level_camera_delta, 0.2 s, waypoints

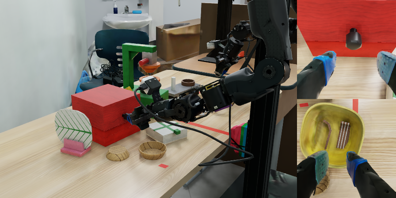R 280 374 1300, -32 91 25, 62 1 79, 18. L -39 381 897, -69 38 62, 66 -1 75, 46. Camera 470, 0 34 94, 100 1 0

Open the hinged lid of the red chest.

R500501500500500500499 L478508517500499501499
